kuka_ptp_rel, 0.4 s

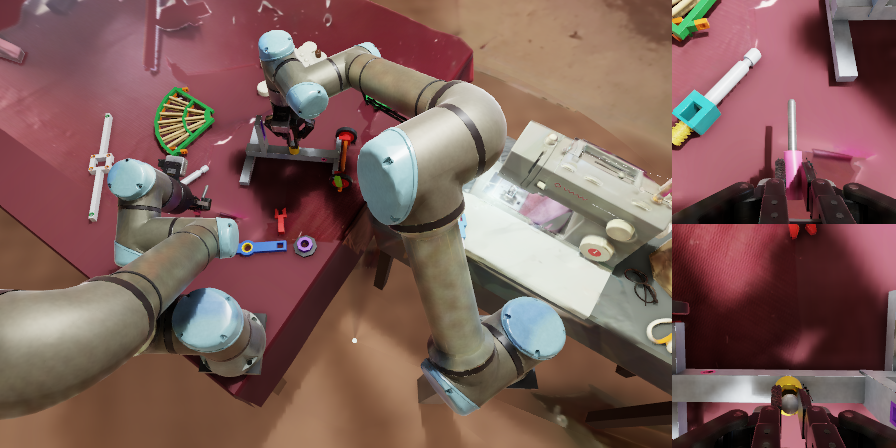R joints 123 -53 76 -114 -91 38, 530 196 83, -1 0 -100, 8 100 0, 15. L joints 91 -108 155 -160 -93 -173, 323 424 77, 37 -4 -93, -12 -99 0, 15. Camera -198 44 975, 47 3 -88, 3 -100 -1

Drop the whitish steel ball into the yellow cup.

R: PTP_REL {A1 0.03, A2 0.01, A3 -0.08, A4 0.18, A5 0.00, A6 0.04}
R: GRIP(30.4)
L: GRIP(0.3)
